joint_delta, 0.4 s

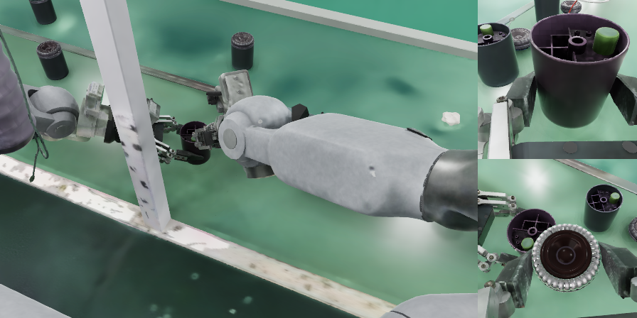R joints -139 -57 93 103 114 -19 26, 571 56 147, 52 47 -71, 67 -74 0, 61. L joints 152 43 -79 -78 -85 -28 30, 582 109 75, 40 -85 -35, -91 -42 0, 61. Camera 21 -227 790, 60 26 -76, 40 -92 0

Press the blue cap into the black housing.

R481427520451526505526487 L500500500500500500500487
